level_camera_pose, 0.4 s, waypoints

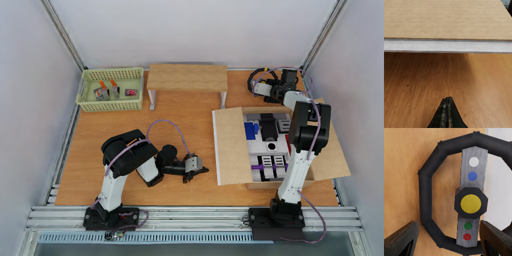R 351 897 734, -13 69 71, 10 -71 70, 57. L 52 925 342, 96 29 1, 2 -1 -100, 0. Camera 961, 0 86 50, 100 0 0
R588724433487569571510429570057 L513731336596529501502499400000

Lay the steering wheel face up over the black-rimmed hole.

R587721437487563576510424565058 L513730336596528502502499400000
